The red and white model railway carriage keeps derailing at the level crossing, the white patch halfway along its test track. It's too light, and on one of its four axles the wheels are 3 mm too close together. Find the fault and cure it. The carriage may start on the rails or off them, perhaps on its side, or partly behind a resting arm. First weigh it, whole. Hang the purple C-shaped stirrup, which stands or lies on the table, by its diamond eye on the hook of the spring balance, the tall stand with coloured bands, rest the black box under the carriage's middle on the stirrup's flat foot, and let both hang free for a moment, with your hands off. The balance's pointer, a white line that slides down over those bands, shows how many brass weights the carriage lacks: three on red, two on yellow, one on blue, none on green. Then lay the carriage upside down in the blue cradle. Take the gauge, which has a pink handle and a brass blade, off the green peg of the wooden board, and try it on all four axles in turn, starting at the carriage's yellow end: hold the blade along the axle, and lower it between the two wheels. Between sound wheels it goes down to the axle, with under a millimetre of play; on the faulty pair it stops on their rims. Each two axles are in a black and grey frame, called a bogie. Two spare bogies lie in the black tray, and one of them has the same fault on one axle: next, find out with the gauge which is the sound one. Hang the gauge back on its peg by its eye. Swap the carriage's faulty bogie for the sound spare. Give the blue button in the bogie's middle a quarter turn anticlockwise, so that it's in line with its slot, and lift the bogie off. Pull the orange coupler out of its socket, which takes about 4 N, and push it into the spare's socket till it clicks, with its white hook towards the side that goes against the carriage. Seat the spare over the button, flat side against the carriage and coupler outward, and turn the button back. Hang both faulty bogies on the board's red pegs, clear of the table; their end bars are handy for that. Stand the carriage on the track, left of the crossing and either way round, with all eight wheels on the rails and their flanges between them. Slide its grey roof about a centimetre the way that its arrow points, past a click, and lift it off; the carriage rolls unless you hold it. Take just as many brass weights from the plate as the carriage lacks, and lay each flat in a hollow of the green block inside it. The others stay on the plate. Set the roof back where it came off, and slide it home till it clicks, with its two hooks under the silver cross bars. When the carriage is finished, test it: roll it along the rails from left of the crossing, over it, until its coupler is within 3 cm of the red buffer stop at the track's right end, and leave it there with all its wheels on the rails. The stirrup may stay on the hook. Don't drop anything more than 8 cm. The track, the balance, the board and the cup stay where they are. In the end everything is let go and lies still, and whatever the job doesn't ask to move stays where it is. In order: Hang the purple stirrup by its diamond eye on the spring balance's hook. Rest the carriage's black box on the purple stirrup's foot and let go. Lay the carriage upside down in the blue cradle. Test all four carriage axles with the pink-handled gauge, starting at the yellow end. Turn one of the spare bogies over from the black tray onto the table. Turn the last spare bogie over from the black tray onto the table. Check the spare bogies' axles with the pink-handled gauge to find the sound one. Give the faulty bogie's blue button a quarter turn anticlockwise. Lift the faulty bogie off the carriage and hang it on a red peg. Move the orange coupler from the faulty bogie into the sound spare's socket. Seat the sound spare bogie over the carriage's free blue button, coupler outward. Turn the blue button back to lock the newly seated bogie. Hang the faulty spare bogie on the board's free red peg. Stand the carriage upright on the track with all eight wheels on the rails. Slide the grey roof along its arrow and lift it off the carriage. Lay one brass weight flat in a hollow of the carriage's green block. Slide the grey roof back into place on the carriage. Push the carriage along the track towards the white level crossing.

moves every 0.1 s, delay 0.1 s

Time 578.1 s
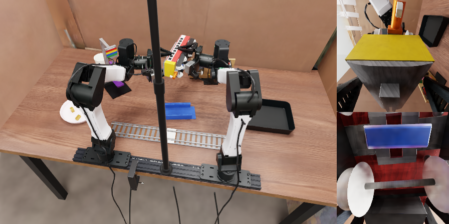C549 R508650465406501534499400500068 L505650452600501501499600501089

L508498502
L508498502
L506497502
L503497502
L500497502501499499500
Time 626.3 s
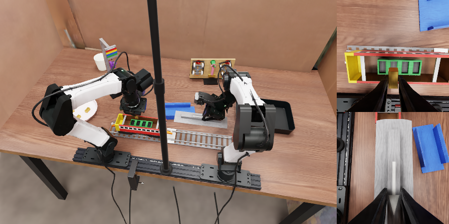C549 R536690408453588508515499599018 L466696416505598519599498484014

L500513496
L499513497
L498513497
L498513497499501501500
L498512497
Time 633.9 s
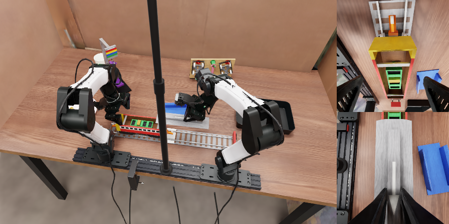C549 R516691407453588507513500599018 L452699417530595496521498598089

R495502499 L507500499499496495500
R497502499 L506499499499497495500
R498502500 L506498499499498495500
R498502500 L506497499500498495500
R498502500 L506497499500498495500
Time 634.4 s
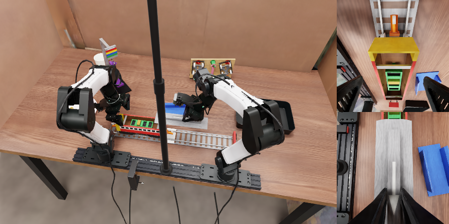C549 R515690407453588507514500599018 L453700417531595495519499598089

R499502499 L505497500500499496500
R499502499 L503498500
R500502499 L501498501
R500502499
R500502499
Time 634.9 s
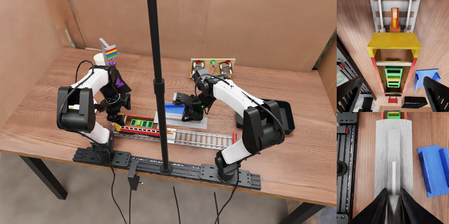C549 R514690407453588507514499599018 L454699416535594495517499599089

R500502499
R501502499
R501502499
R501502499
R501502499
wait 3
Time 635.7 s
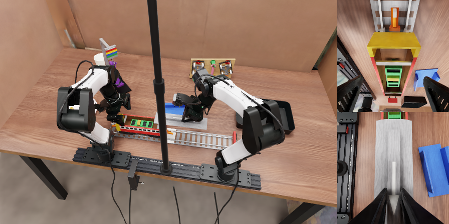C549 R514691407453588507514500599018 L454699416535594496517498598089

hold
R487495505502500501500
R474489511504500502500
R477490509
R472488510502502501500
R464487513502503501500
R460487513502503502500
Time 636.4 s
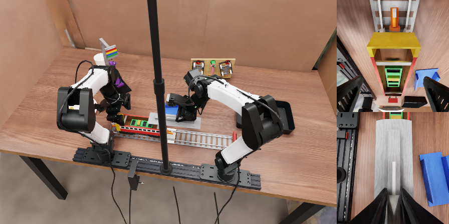C549 R504692408452588506511498599018 L454699416535594496517498598089

R460488513501504502500
R459488513501504501500
R460487513501504502500
R459487513501504502500
R459487513502504502500
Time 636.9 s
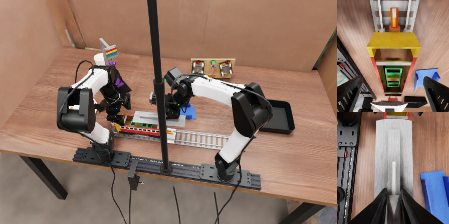C549 R489692411452588505511500599018 L454699416535594496517498598089

R458487513502504502500
R472488511502504502500
R479494510502504501500
R481498509502503501500
R480500508502502501500
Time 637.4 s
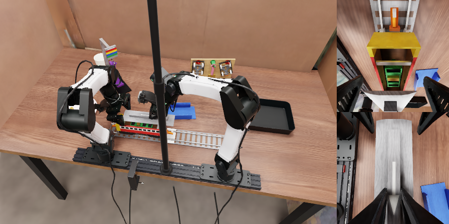C549 R478694412453588506513501599018 L454699416535594496517498598089

R482499507502502502500
R486496507502502502500
R490496506502502502500
R493498505
R495499504
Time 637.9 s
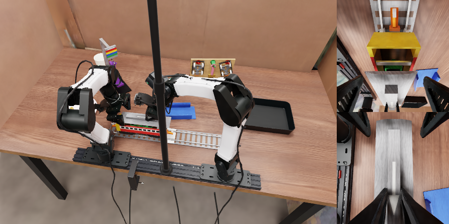C549 R475696413453588506514501599018 L454699416535594496517498598089

R497503501
R499506500
R500506499
R499504499
R499502499
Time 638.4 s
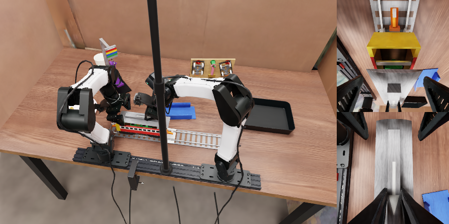C549 R474697414452587507514500599018 L454699416535594496517498598089

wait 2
R499503500500500498500
R498506501
R498506501
R499505501
R499504501
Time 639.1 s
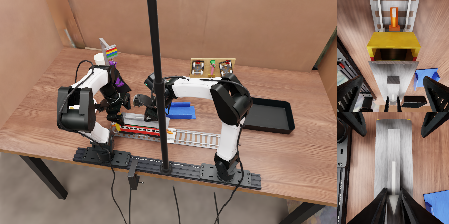C549 R474699414453588507514500599018 L454699416535594496517498598089

R500506500
R500506500
R500506500
R500506500
R500506499
